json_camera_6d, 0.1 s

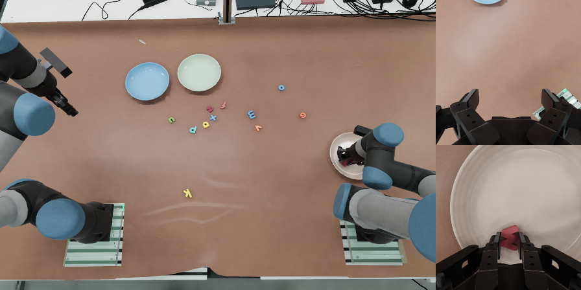R 514 64 1046, 1 33 94, 92 35 -14, 22. L -473 -126 810, -1 33 94, 73 64 -22, 85. Camera 1046, -2 -33 -94
{"right": {"position": [0.514, 0.064, 1.046], "rotation": [0.380, -0.874, 0.304, 0.925, 0.354, -0.139], "gripper": 0.022}, "left": {"position": [-0.473, -0.126, 0.810], "rotation": [0.681, -0.691, 0.245, 0.733, 0.644, -0.219], "gripper": 0.085}}

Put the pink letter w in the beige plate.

{"right": {"position": [0.514, 0.064, 1.046], "rotation": [0.379, -0.874, 0.305, 0.925, 0.353, -0.138], "gripper": 0.004}, "left": {"position": [-0.473, -0.126, 0.810], "rotation": [0.681, -0.690, 0.245, 0.733, 0.644, -0.219], "gripper": 0.085}}
